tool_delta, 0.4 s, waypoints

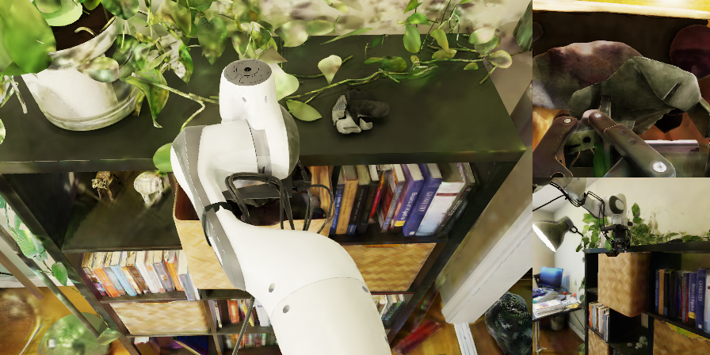R -38 767 533, -3 100 7, -100 -3 -5, 73. Camera 1076, 0 80 60, 100 0 0

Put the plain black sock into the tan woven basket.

R476506528503455500460
